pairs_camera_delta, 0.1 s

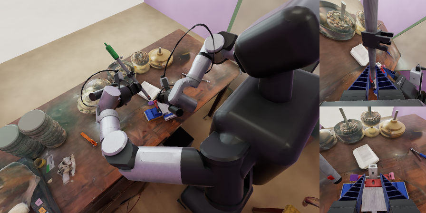R 15 -74 995, -33 -23 92, 91 -35 24, 46. L -113 -109 917, 34 -37 86, 79 -38 -47, 18. Camera 910, 0 -53 -85

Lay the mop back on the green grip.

R: position x=-3 y=-2 z=+10 rotation rx=+0.1 ry=+0.0 rz=-0.1 grip=+1 | L: position x=+0 y=+0 z=+0 rotation rx=+0.0 ry=+0.0 rz=-0.1 grip=-18
